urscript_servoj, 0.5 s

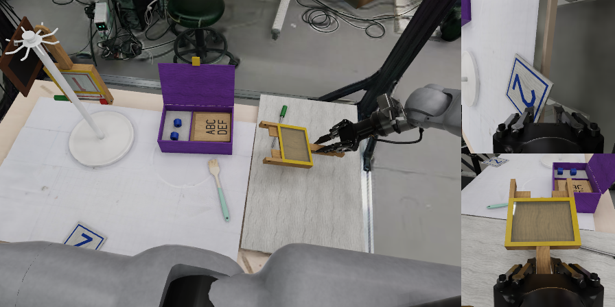R joints 37 57 -107 80 69 16 -45, 465 -9 96, -15 74 -65, 98 19 0, 22. L joints 88 5 62 -89 -7 -11 -77, 47 627 3, 74 12 -67, -66 -11 -74, 29. Camera 6 173 872, 46 7 -88, 15 -99 0
servoj([0.6504, 0.9864, -1.8744, 1.3943, 1.2100, 0.2837, -0.7806]) # right
rq_move(191) # right
servoj([1.5426, 0.0835, 1.0774, -1.5572, -0.1223, -0.1878, -1.3482]) # left
rq_move(169) # left

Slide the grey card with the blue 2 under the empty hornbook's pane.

rq_move(255) # right
servoj([1.5261, 0.0959, 1.0551, -1.5653, -0.1270, -0.1894, -1.3119]) # left
rq_move(180) # left
